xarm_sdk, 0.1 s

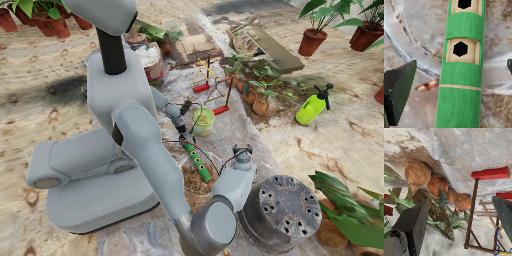R 506 -200 312, 50 62 -60, -86 46 -24, 59. L 271 13 89, 22 -57 -79, -97 -24 -10, 79. Camera 61 -565 1149, 21 56 -80, 94 -35 0
right.set_servo_cartesian([506.4, -200.2, 312.4, -158.2, 49.6, -101.0])
right.set_gripper_position(493)
left.set_servo_cartesian([271.5, 13.0, 89.1, -173.1, -37.3, -80.4])
left.set_gripper_position(665)

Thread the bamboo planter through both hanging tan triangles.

right.set_servo_cartesian([506.2, -200.1, 312.5, -158.3, 49.6, -101.2])
right.set_gripper_position(503)
left.set_servo_cartesian([274.7, -15.0, 78.0, -174.5, -36.1, -85.4])
left.set_gripper_position(669)
